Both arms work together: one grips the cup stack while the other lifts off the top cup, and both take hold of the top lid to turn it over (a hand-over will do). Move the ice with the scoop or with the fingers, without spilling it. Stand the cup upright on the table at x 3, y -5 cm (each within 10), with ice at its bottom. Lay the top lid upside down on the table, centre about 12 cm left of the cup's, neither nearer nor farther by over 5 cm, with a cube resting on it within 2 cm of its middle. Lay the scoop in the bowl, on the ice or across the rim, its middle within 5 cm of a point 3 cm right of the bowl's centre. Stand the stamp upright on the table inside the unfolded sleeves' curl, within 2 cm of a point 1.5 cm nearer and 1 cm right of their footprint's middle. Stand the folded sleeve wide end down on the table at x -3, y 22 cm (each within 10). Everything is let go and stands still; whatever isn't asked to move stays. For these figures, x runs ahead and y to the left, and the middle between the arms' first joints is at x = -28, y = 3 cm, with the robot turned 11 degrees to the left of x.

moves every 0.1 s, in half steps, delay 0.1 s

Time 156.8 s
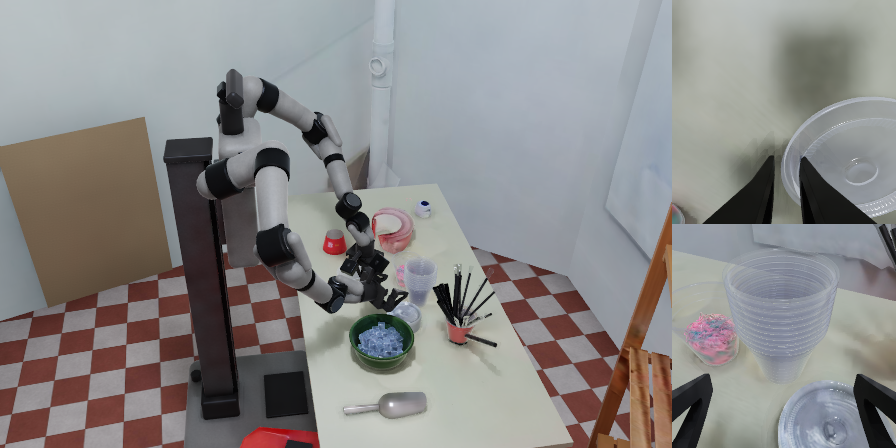C535 R545795602578529555558501418089e468717542 L523819639500600500416500555016e484721703

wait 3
L498494500
L498488500
L500484500
L498488500
L501486504
L501484506
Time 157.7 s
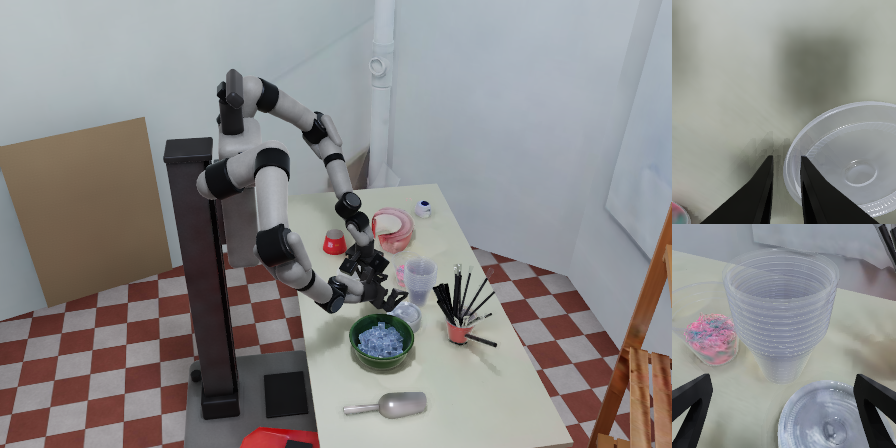C535 R545795602578529555558501418089e468717542 L522819638500600500417500556017e484721703

L501482506
L501484504
L501486504
L501486504
L501484504
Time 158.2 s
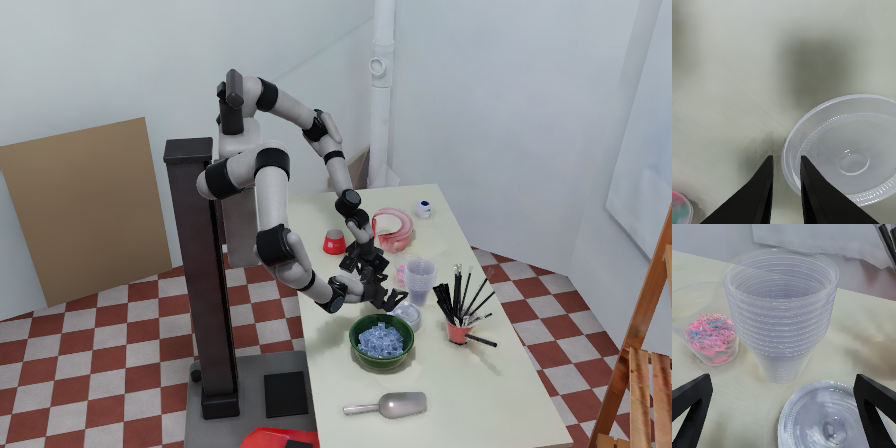C535 R545795602578529555557501418089e468717542 L522816638500600500417500556017e484719704

L501486504
Re493506495 L501488504
Re493506495 L501486504
R496504499 L501484504
R494504499 L503484505
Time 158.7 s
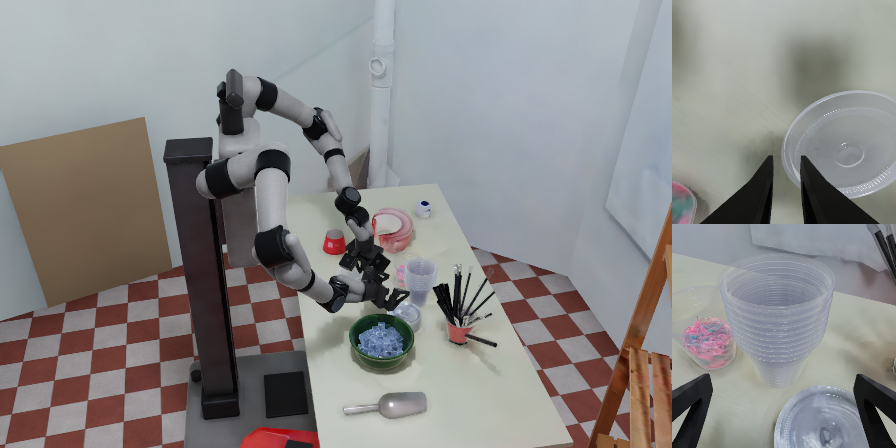C535 R546795601579529555557500418089e468717542 L522814638500600500417500556017e485718704

R496502501 L501486504
L501488506
L501490504
L501492504
L499494504
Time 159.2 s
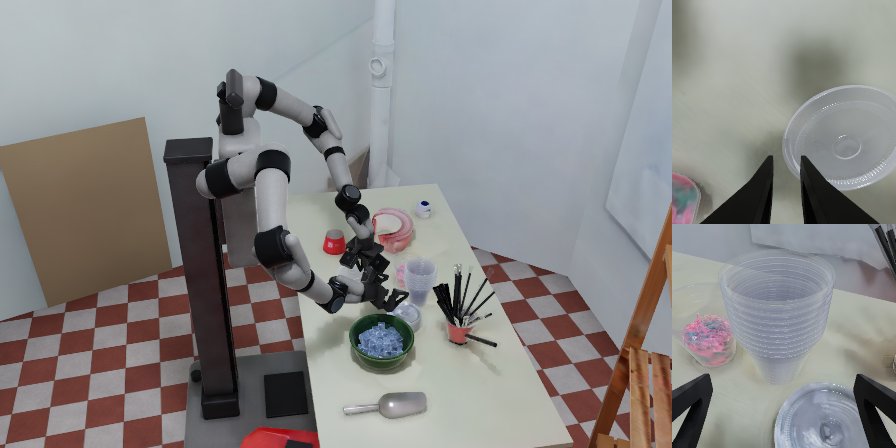C535 R545795601578529555557500418089e467717542 L522812638500600500417500556017e485717705

L499496504
L501496504
L501496504
L501496504
L501496504
L501496504
L501496504
L500496502
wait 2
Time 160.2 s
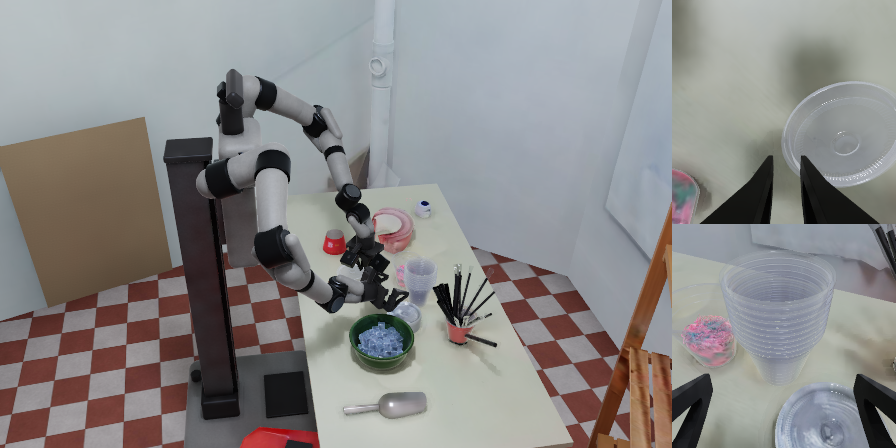C535 R545795601578529555557500418089e467717542 L522812638500600500417499555017e485716705

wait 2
R507508505
R514514512
R518516515
R522514517
R524516516
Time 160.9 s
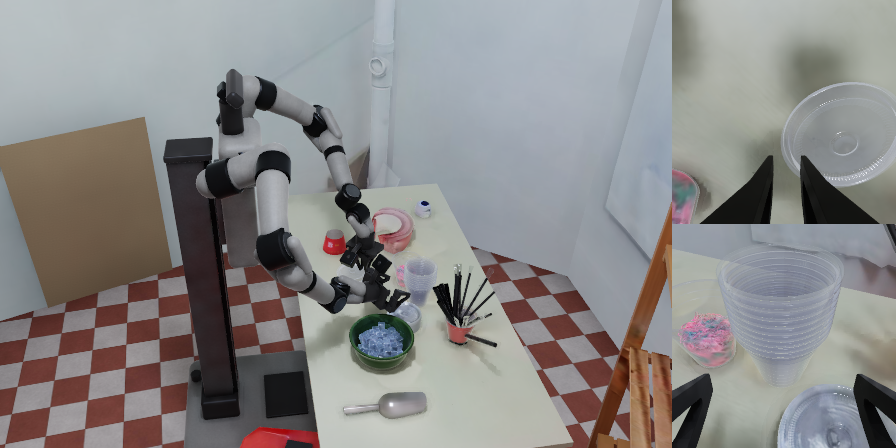C535 R547797603578530555557501418089e468720543 L522812638499600500417499555017e485716705

R524516516
R521514519
R519514519
R518514517
R513508510
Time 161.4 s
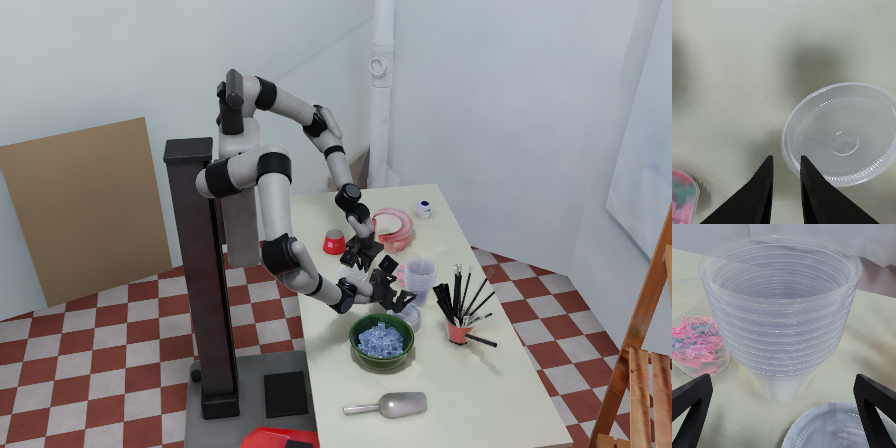C535 R552801607579530554557501418089e471725545 L522812638499600500417499555017e485716705

R513506508
R515506508
R517508511e497522504
R514508512e497522504
R506508511
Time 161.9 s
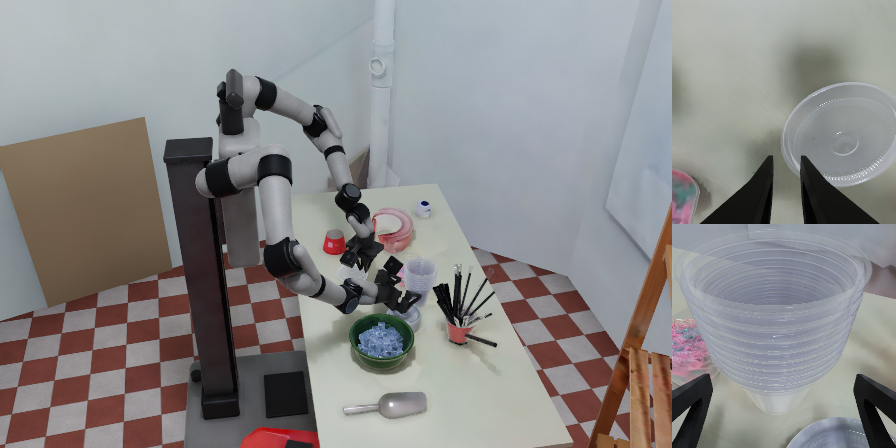C535 R556803608579530554556499417089e472729547 L522812638499600500417499555017e485716705

R506506513
R508508511
R511506506
R511502506
R511502506
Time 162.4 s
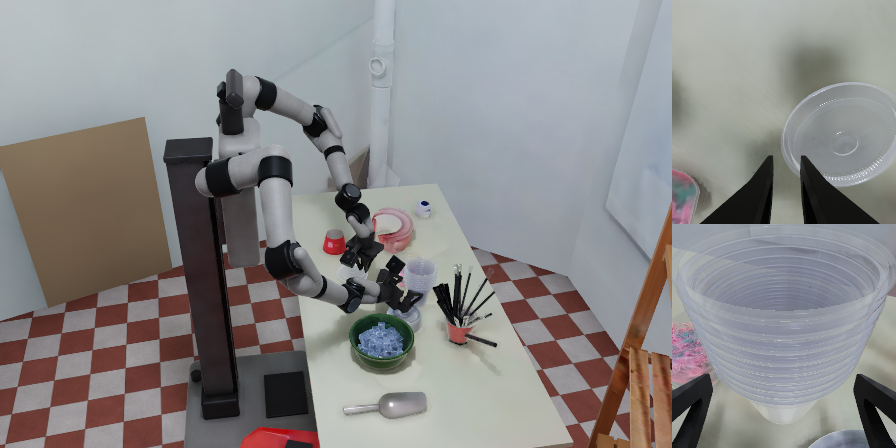C535 R557804611578530554557501418089e472731548 L522812638499600500417499555017e485716705

R511504506
R511502506
R511502506
R511502506
R510502503e496514501
